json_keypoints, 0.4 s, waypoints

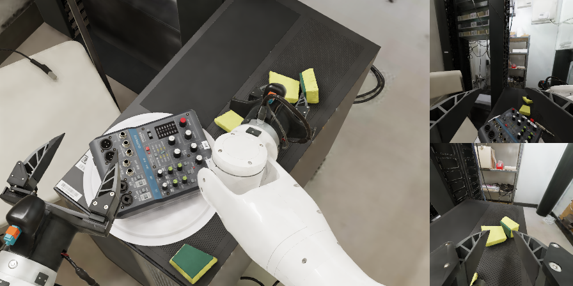R 562 -213 72, 69 -57 -44, -61 -79 5, 43. L 436 123 250, 85 -52 0, -52 -85 6, 79. Camera 111 16 902, 42 -9 -90, -21 -98 0
{"right": {"points": [478.7, -144.8, 125.3, 581.3, -188.0, 70.4, 542.8, -237.4, 73.3]}, "left": {"points": [333.7, 185.7, 250.0, 410.0, 80.7, 253.1, 461.9, 165.3, 247.6]}}

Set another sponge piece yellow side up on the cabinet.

{"right": {"points": [465.9, -229.3, 157.4, 564.0, -220.5, 80.0, 549.0, -290.7, 86.6]}}
